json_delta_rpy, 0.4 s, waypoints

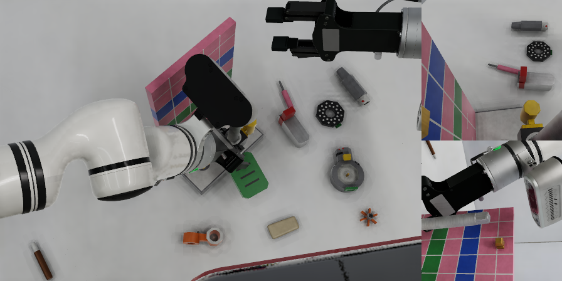R 428 -85 303, 33 91 -24, 14 21 97, 48. L 362 -14 117, 32 -39 -86, -84 -54 -6, 30. Camera 100 55 831, 35 -6 -93, -16 -99 0

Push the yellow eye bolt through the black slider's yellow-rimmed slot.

{"right": {"position": {"x": 0.0, "y": -0.1, "z": 0.0}, "rotation": {"roll": 0.0, "pitch": 0.0, "yaw": -0.1}, "grip": 0.79}, "left": {"position": {"x": 0.0, "y": 0.1, "z": -4.1}, "rotation": {"roll": -0.1, "pitch": 0.0, "yaw": -0.1}, "grip": 0.00}}
